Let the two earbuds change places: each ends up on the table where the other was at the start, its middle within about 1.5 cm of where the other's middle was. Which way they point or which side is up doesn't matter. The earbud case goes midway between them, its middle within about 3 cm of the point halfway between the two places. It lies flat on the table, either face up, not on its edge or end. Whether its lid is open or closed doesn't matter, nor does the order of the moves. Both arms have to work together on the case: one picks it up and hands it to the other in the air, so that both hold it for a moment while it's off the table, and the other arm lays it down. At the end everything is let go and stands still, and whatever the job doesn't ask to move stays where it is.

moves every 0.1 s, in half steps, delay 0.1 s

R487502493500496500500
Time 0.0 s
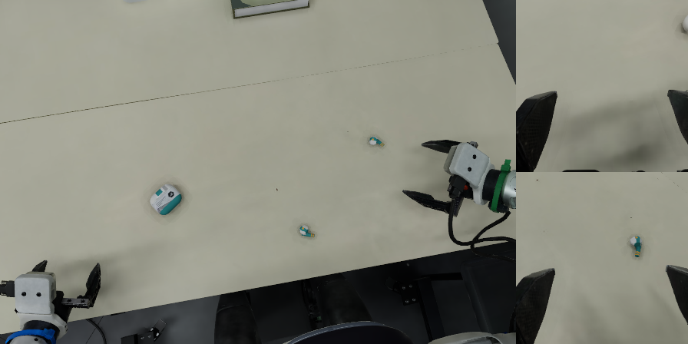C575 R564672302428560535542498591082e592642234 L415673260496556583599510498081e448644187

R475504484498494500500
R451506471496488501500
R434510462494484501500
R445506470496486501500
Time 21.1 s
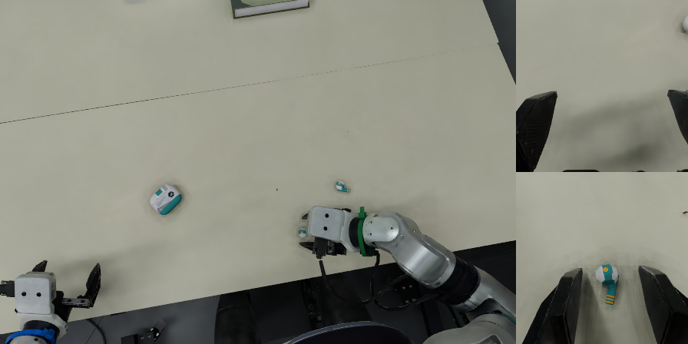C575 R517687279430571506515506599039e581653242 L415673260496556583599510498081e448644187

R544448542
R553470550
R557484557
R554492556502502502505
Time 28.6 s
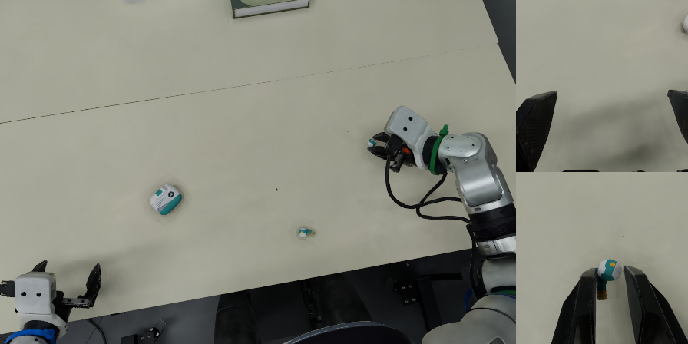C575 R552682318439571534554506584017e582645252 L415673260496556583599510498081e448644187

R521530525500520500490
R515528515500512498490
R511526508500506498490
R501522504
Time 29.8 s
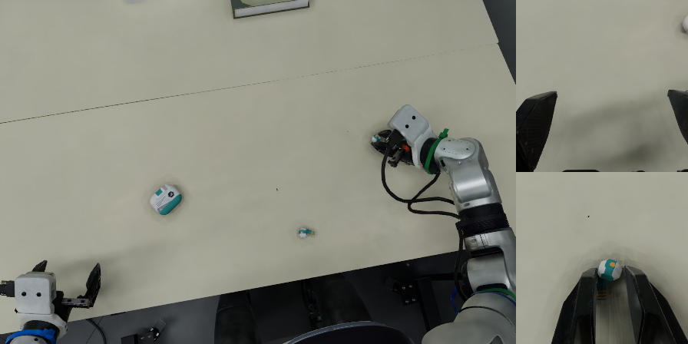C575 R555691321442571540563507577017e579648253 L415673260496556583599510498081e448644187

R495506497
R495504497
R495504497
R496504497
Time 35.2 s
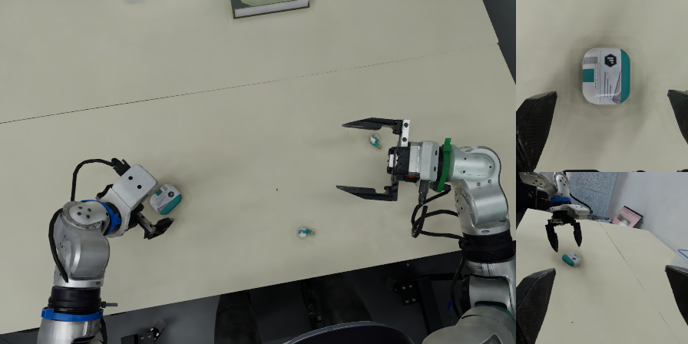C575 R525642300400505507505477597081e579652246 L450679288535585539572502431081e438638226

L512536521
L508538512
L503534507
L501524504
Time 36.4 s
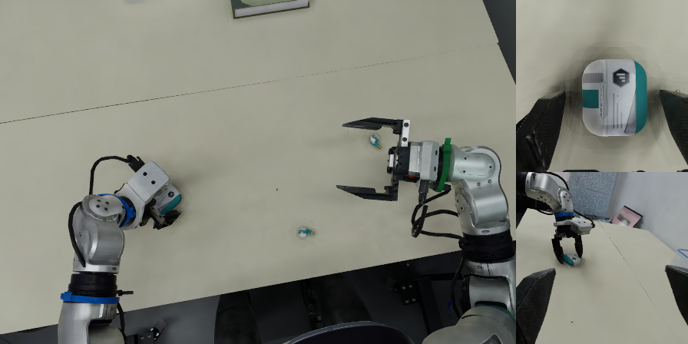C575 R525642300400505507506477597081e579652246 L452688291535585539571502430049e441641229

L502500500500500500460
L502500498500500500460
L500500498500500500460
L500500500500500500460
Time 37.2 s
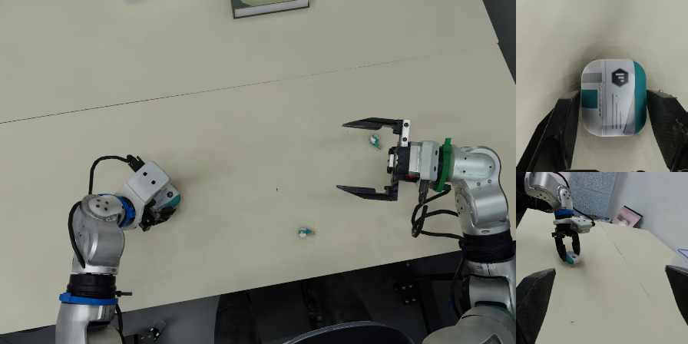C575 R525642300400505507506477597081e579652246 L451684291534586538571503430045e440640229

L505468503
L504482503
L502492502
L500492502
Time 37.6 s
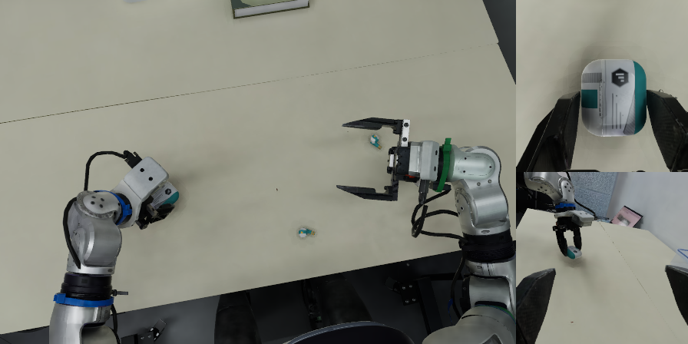C575 R525642300400505507506477597081e579652246 L452681291534586538571503430045e439638229

L499492504
L502494502
L500494502
L500496502
hold
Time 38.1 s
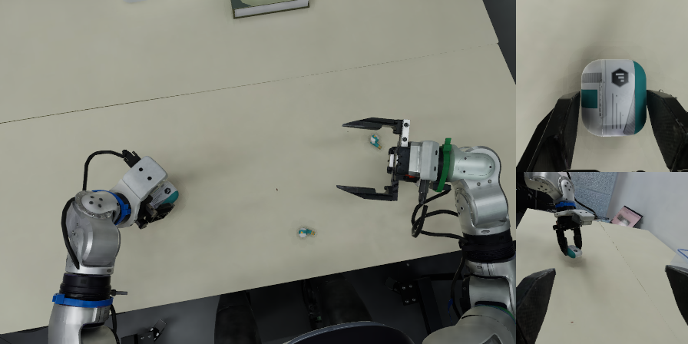C575 R525642300400505507506477597081e579652246 L452681291535586539571503430045e439638229

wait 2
L506494501499500496490
L512488502496500489490
L522480503492498480490
L530474502490496471490
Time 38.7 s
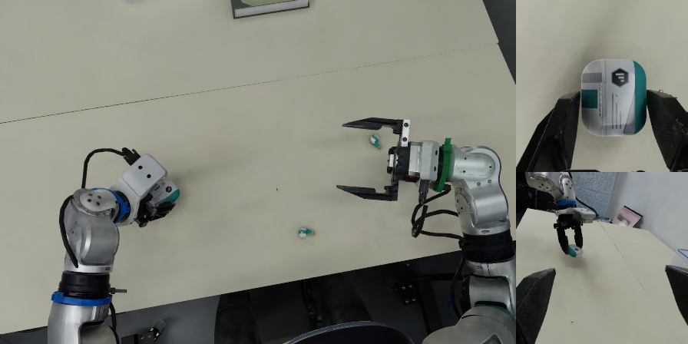C575 R525642300400505507506477597081e579652246 L454678292539584537571498430045e440638230

L539468500485496464490
L545464501484496460490
L547462502482494457490
L547464500480494457490
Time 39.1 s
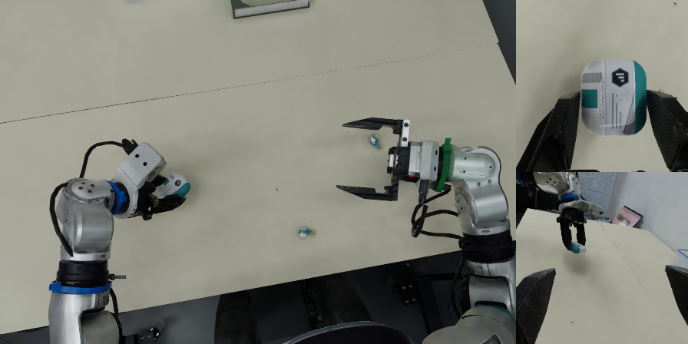C575 R525642300400505507506477597081e579652246 L461672293557576532569476432045e441636234

L547462500480494457490
L549462500483496455490
L549464502483496455490
L549464502483496455490e506488520
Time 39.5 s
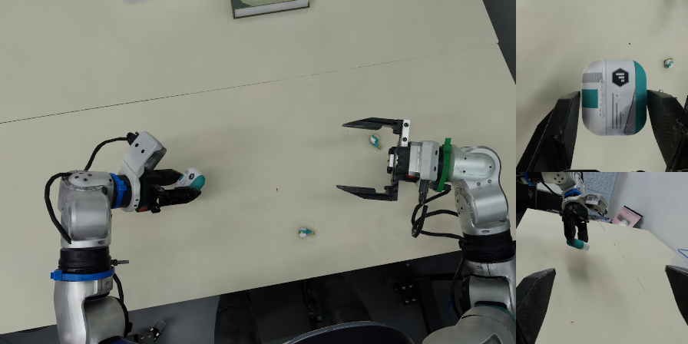C575 R525642300400505507506477597081e579652246 L469665293574561527562453437045e443636238

L548462504482496457490e506488518
L551466501480496457490
L553470501480496457490
L551468502483496455490
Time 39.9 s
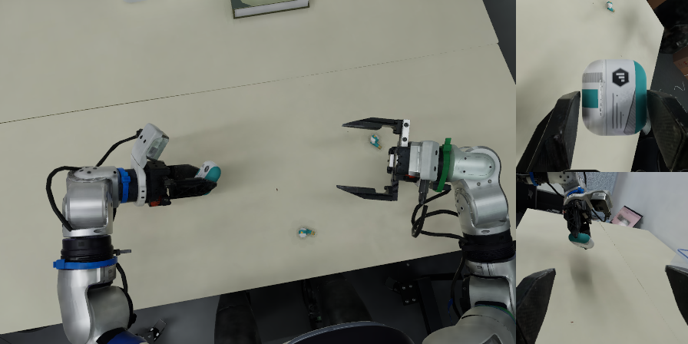C575 R525642300400505507506477597081e579652246 L478659294587543523548432445045e445635241

L548464506483496455490
L548464506483496455490
L550466506482496457490
L550466504484498458490
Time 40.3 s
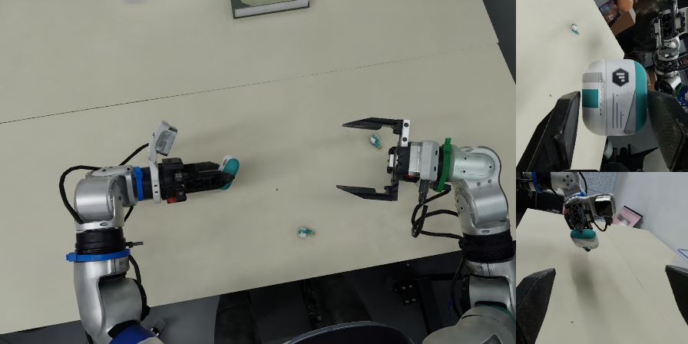C575 R525642300400505507506477597081e579652246 L487653295595521523530417453045e448638244

L548470504482498457490e517518506
L548472504483498455490e520522504
L553472503483498455490
L554474503483498455490
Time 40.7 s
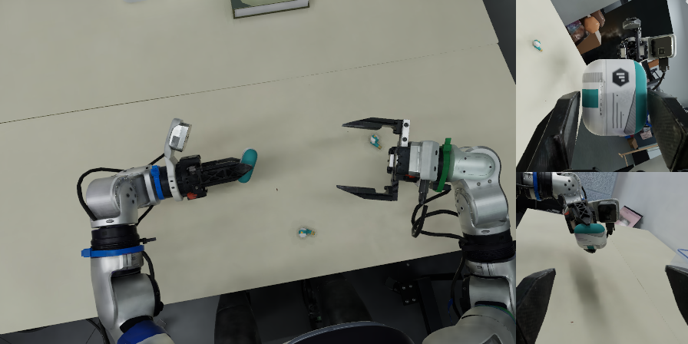C575 R525642300400505507506477597081e579652246 L495648296597498524508408462045e453643245

L550470504483496455490
L550472504483496455490
L550474504485498456490
L546476504486498460490
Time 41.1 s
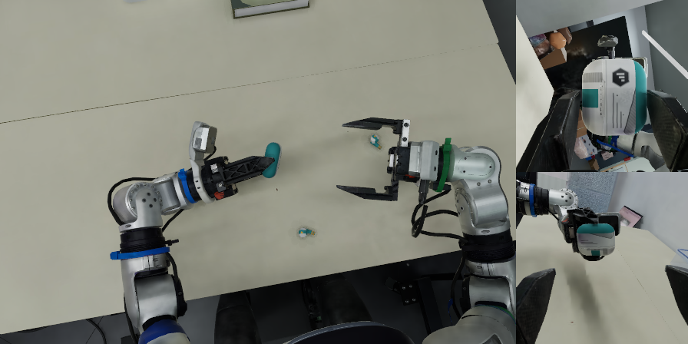C575 R525642300400505507506477597081e579652246 L504644297593475528484406471045e459649244

L533484501491500474490
L529486500493500476490e515512495
L529490498492502478490e513510495
L533494497492502478490
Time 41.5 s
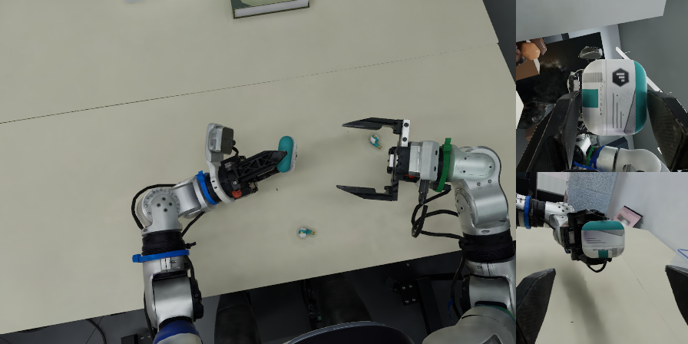C575 R525642300400505507506477597081e579652246 L509642298587463532469408476045e464653244

L528496496495504487490
L525496497496504489490
L526498495494504489490
L528496496495504485490
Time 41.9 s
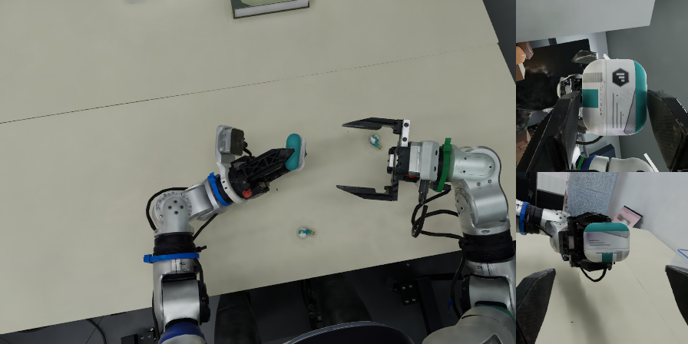C575 R525642300400505507506477597081e579652246 L512641299584457534462410478045e467654243

L522496494496504489490
L517496495496502491490
L517496495496502491490
L517496495498504491490
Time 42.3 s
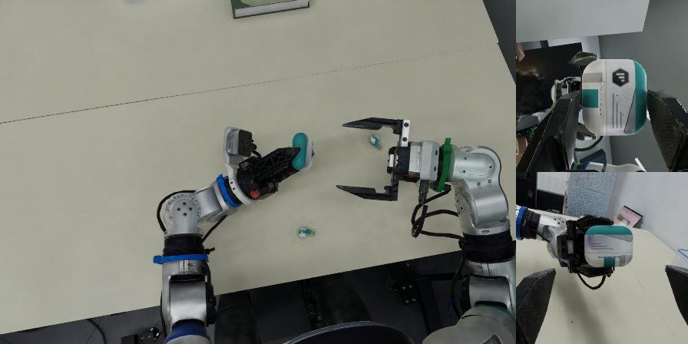C575 R525642300400505507506477597081e579652246 L514641299581453536458411481045e469655243

L516496493501504496490
L514498493
L514498491
L514498491500506498490
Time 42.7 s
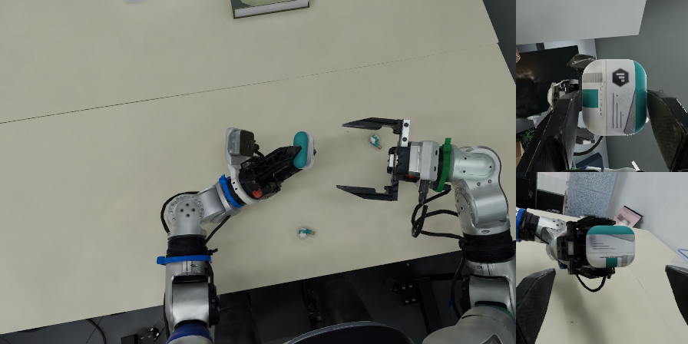C575 R525642300400505507506477597081e579652246 L514641299580452537457412480045e470656243

L514498491500506498490
L512498492
L507498495
L503498496
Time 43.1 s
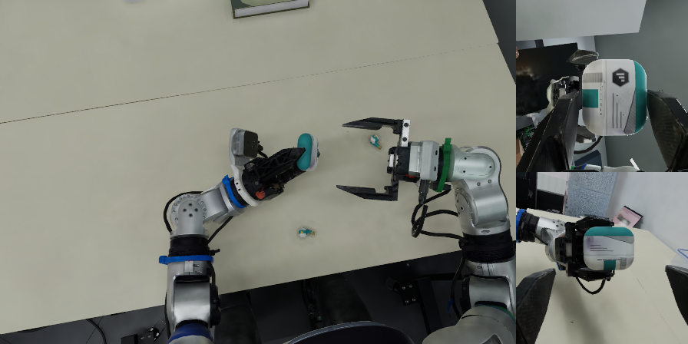C575 R525642300400505507506477597081e579652246 L515641298581452535456412481045e470656243

hold
hold
hold
hold
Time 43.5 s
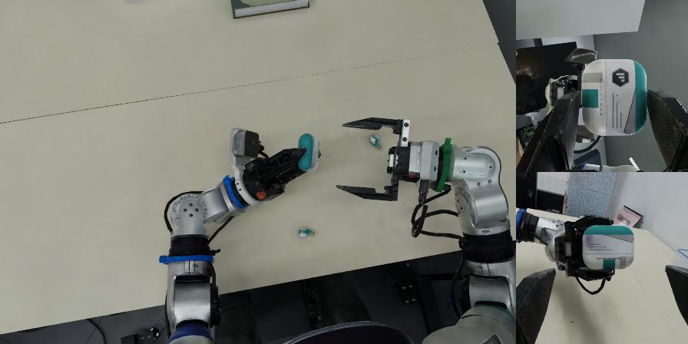C575 R525642300400505507506477597081e579652246 L516640298580452535456413481045e470656243

R485502501498500500500
R471504504
R458508503496500501500
R456510503
R461508502
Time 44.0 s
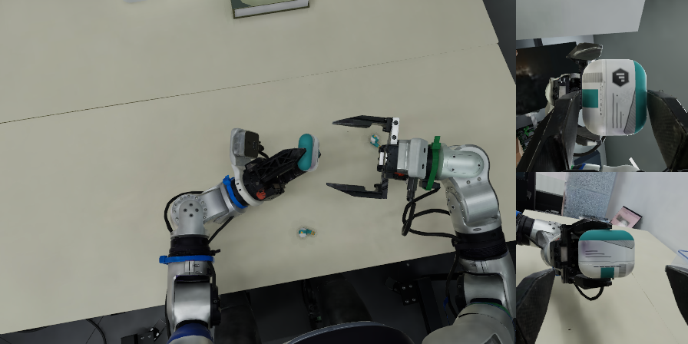C575 R519642301400505508506478597081e577653247 L516641298580452535456412481045e470656243

R473506501496500499500
R478506499
R478504499
R478502499
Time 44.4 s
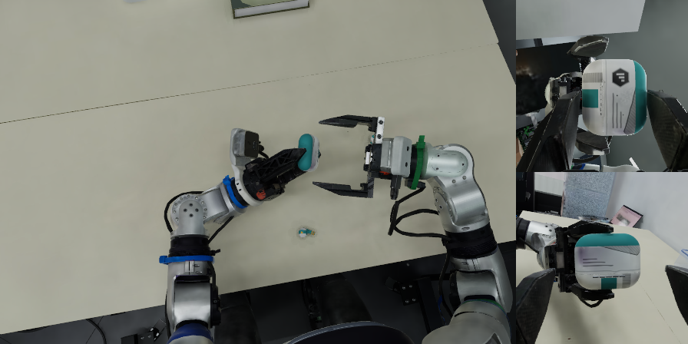C575 R516643302400505508507479598081e575654249 L516641298580452535456412481045e470656243

R478502499
R484502499
R486502497
R486502497
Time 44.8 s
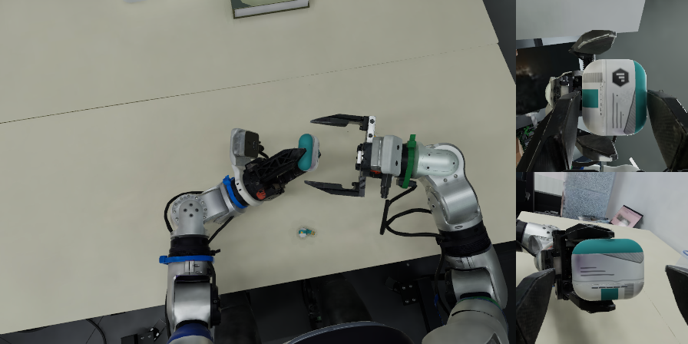C575 R513643302400505508507479598081e574654250 L516641298580452535456412481045e470656243

R486502497
R488502498
R490500498
R492500498
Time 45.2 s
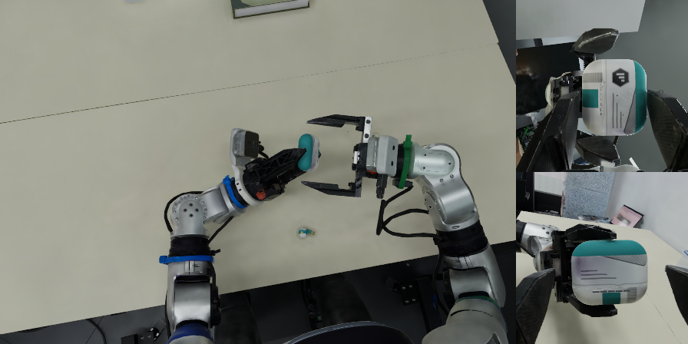C575 R512643302400505508507479598081e574654250 L516641298580452535456412481045e470656243

R495500497498498500460
R495500497498498500460
R495500497500498502460
R496500497500500502460
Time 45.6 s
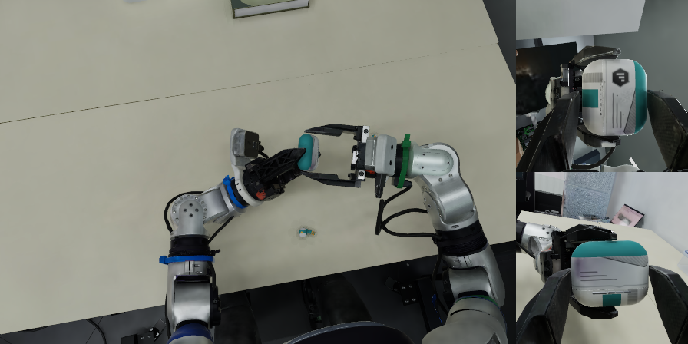C575 R512643302400506508506480598054e574654250 L515641298580452535456412481045e470656243

R496500497500500502460
R498498498500500500460
hold
hold
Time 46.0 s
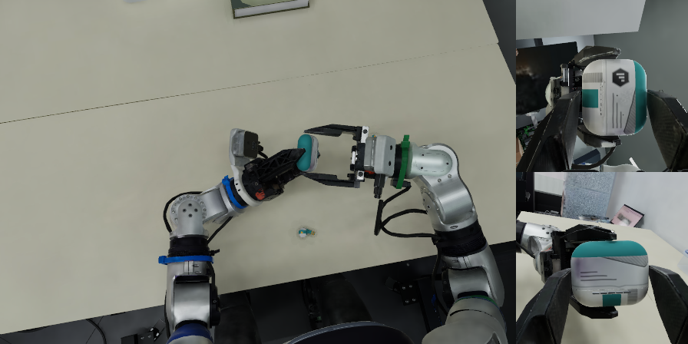C575 R511643302400506508507480598054e574654250 L515641298580452535456412481045e470656243

hold
hold
L502502500500500500537
L502502500500500500537
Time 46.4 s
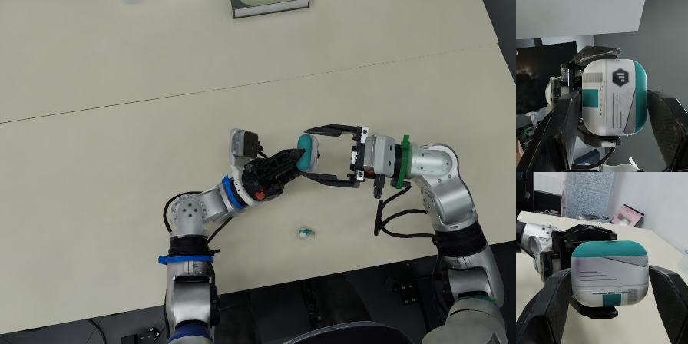C575 R511643301400506508507480598054e574654250 L515640298580451535455413481051e470656243

L502502500500500502530
L500502500500500502511
hold
hold
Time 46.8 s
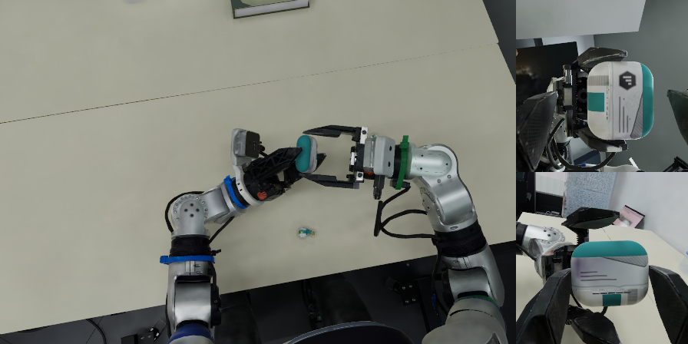C575 R511643301400505507506480598054e574654250 L516641298581452535456412481081e470656243

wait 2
R514506501499500496490 L486506497
R525510499498500491490 L477512493
R535520499495500483490 L454516484
R539526500493502474490 L441520477
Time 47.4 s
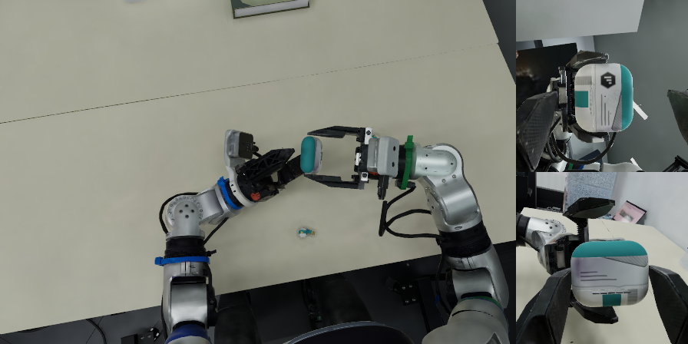C575 R514645301401511507505481598054e576652250 L511642297580452535456413480081e467655242

R539536500491502465490 L429514477
R537542498490502461490 L429508477
R535546497491500457490 L437504481
R531550496489500457490 L446502485
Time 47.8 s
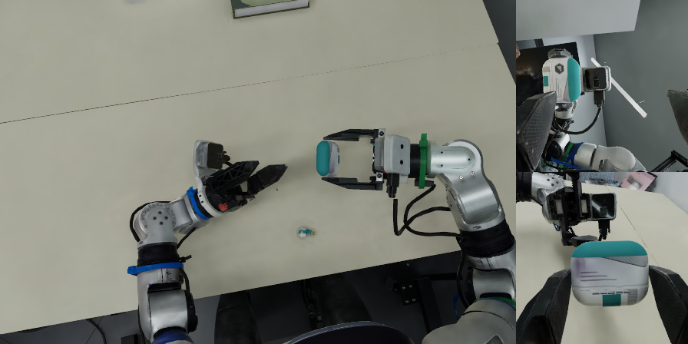C575 R522652301406533507502485599054e581648250 L498643293581452535456412479081e460654239

R529548498489500457490 L461502490
R529548500489502455490 L473502494
R531550500489502455490 L486500499
R531552498489502455490 L492500500
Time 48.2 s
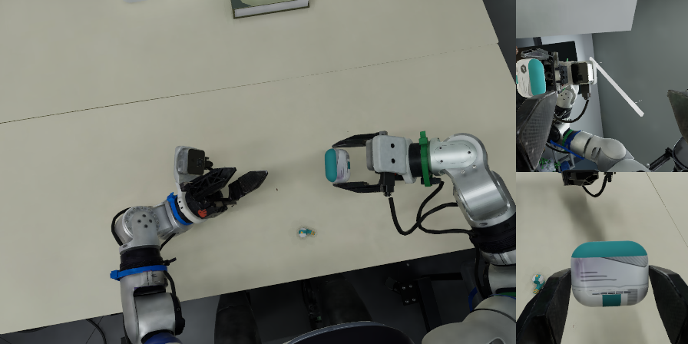C575 R527660300418557503498492600054e584642252 L493643292580451534456413480081e456652239

R531554500489502455490 L496502501
R531554500489502455490 L496502501e488490499
R533556501489504455490 L498502502e488490499
R535560501489504453490 L497498504
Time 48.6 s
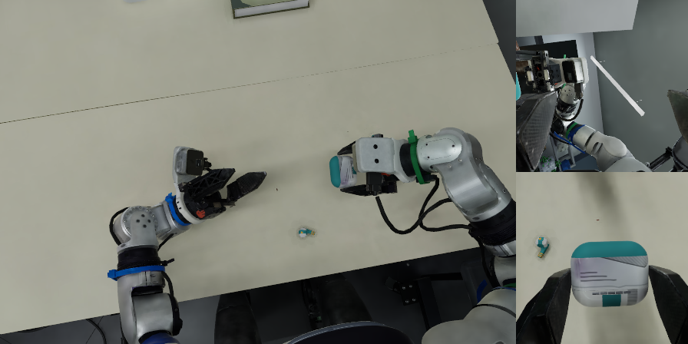C575 R532668300436576499497499600054e584638256 L493643292581452534456412481081e455651238

R531562500491504457490
R528564502492504460490 L496500501
R520564502494504472490
R509556504497502483490
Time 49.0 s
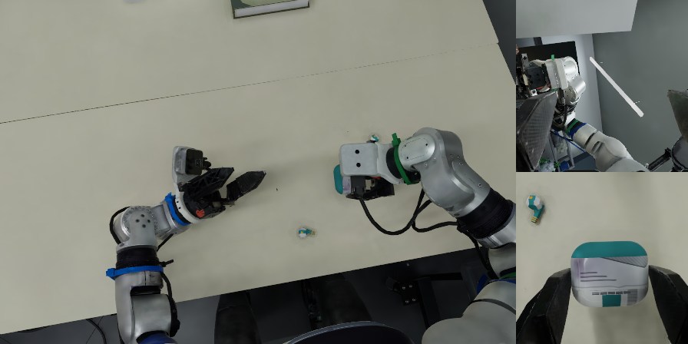C575 R535679299454589494498505600054e582637259 L493643292580452535456413481081e455651238

R505546507500502490490
R503530507502502492490
R503524507
R503522507
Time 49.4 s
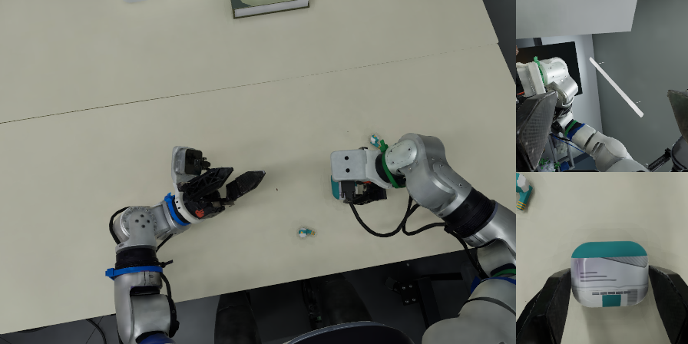C575 R535685298458590493498507600054e580639260 L493643292580452535456412481081e455651238

R503520507
R503518507
R501516506
R503516507
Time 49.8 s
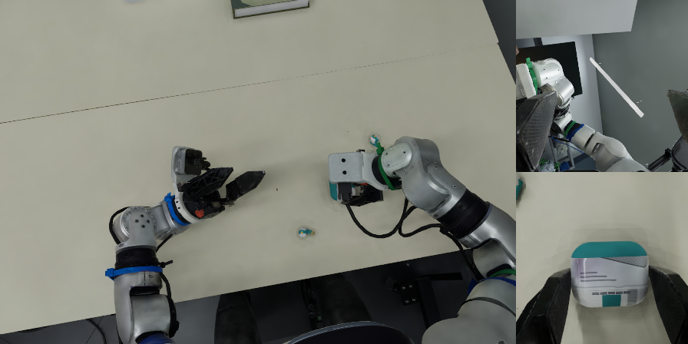C575 R535688299458591493499507600054e579641260 L493643292580452535456412481081e454651238

R503516505 Le493492503
R503514507 Le491492502
R503508507
R505504505
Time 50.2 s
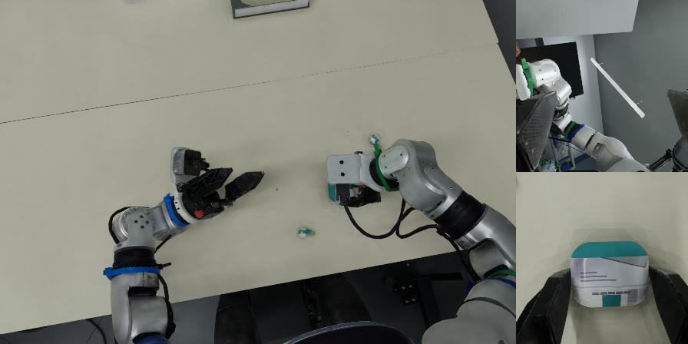C575 R535690299458591493498507600054e578642259 L493643292581452535456412481081e453650238

R505502505
R505502505
R505502505
R505502505
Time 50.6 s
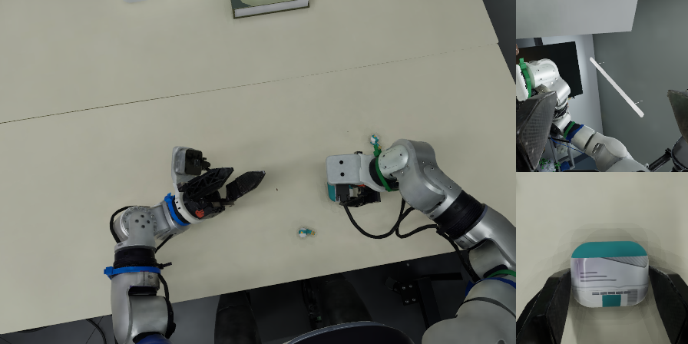C575 R535690299458591493498507600054e578642259 L493643292580452535456412481081e453650238

R505502505
R504502503
R504502503
hold
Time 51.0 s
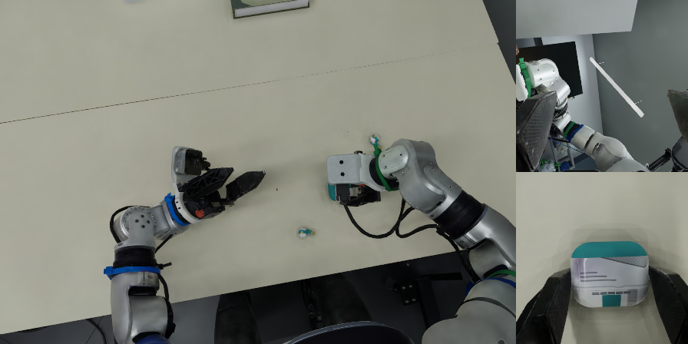C575 R535690299458591494498506600054e578642259 L493643292580452535456412481081e453650238

hold
hold
R502500500500500500524
R500500498500500500524
R504488499500500500519
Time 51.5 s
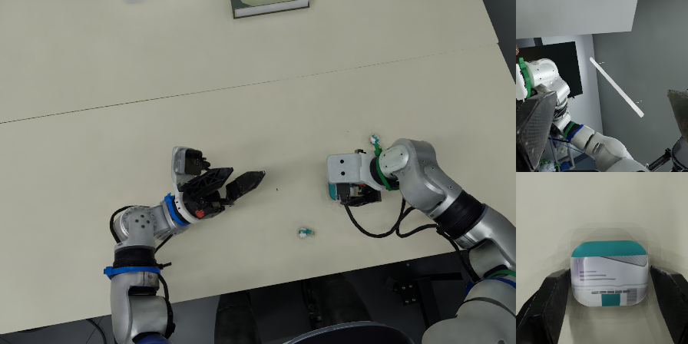C575 R535691300459591495499505600073e579641259 L493643292580452535456412481081e453650238

R507478497
R513456499
R514436501
R520428502
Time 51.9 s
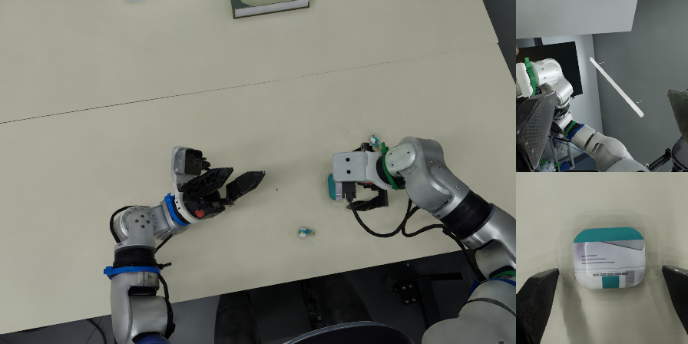C575 R539686300460592495500506600075e581639259 L493643292580452535456412481081e453650238

R522426501501498504500
R522436501501498504506
R518446502501496504506
R512460502501496504500
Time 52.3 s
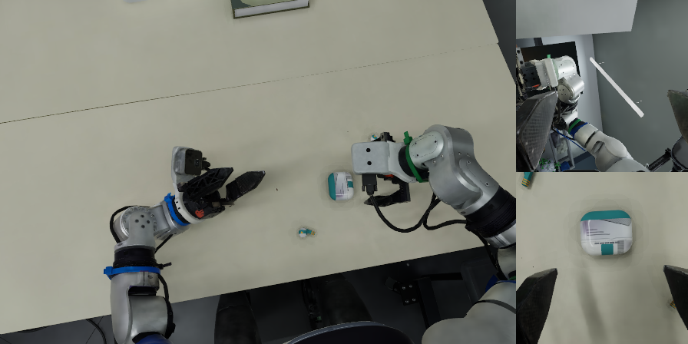C575 R544676300460592495501506600080e585633258 L493643292580452535456412481081e453650238

R508468502503496505500e513470497
R502478502e511476498
R496488499
R491494496
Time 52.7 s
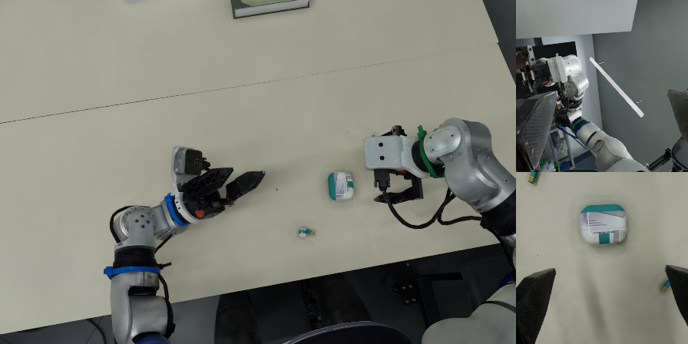C575 R546673300459591495501506600081e586630258 L493643292580452535456412481081e453650238

R494494499
R496494499
R496494499
R498494500
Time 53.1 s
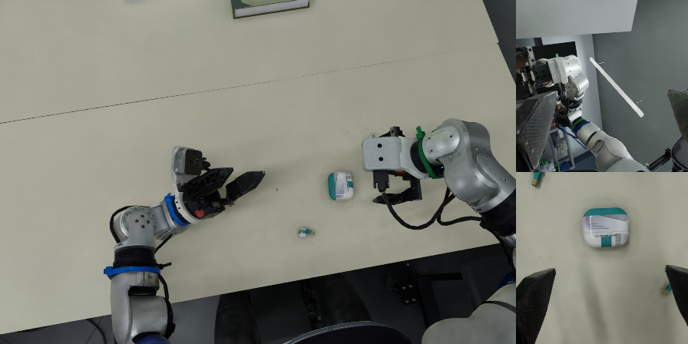C575 R546673300459591495500506600081e586630258 L493643292580452535456412481081e453650238

R498496502
hold
hold
hold
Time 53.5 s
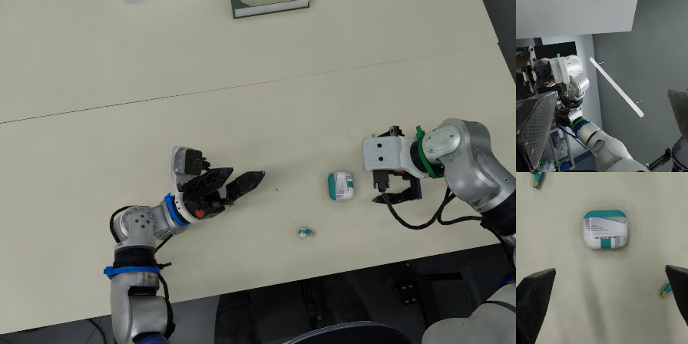C575 R545672300459591495499505600081e586629258 L493643292580452535456412481081e453650238

hold
hold
hold
hold
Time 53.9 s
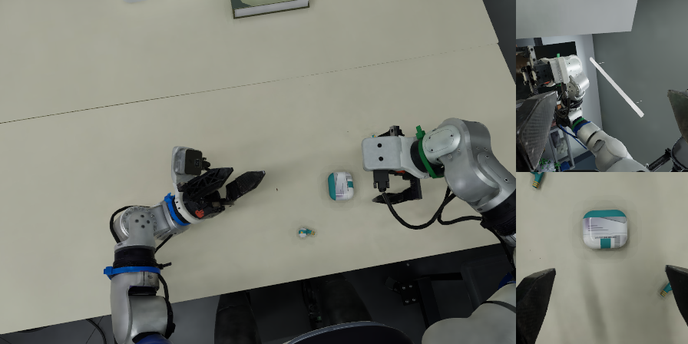C575 R545672300459591495499505600081e586629258 L493643292580452535456412481081e453650238

hold
hold
hold
hold
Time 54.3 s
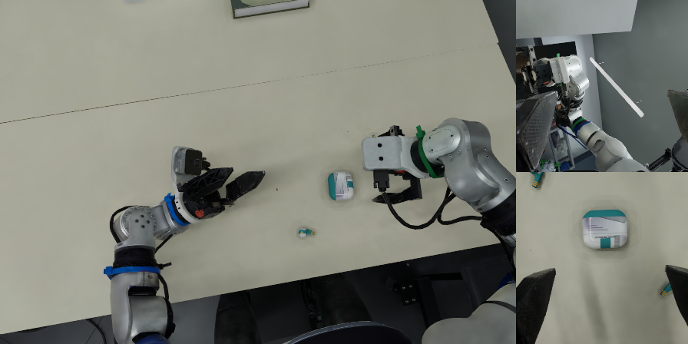C575 R545672300459591495499505600081e586629258 L493643292580452535456412481081e453650238

hold
hold
hold
hold
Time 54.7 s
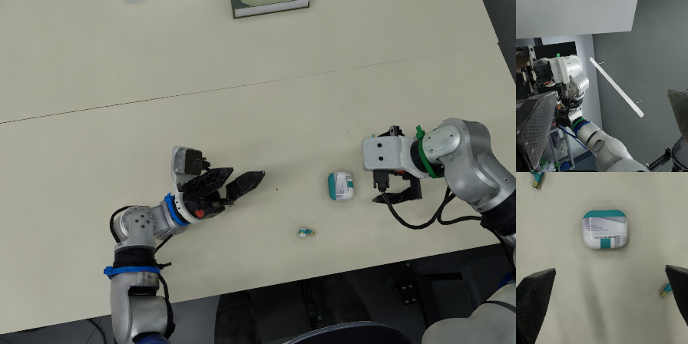C575 R545672300459591495499505600081e586629258 L493643292580452535456412481081e453650238

done
